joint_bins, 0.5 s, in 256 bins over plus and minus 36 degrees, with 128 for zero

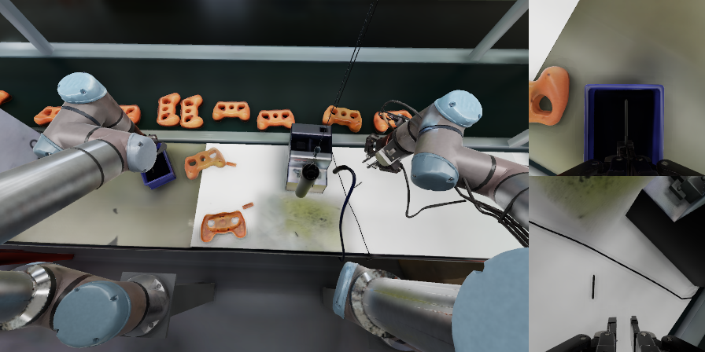R joints 70 -92 133 -133 -78 31, 430 -310 82, 11 18 -98, 76 62 20, 16. L joints 79 -89 129 -129 -90 -40, 425 403 78, 0 0 -100, -49 87 0, 3. Camera 78 -3 757, 40 3 -92, 4 -100 -2

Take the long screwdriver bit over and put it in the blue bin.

133 132 131 122 117 134 47 128 128 128 128 128 128 1
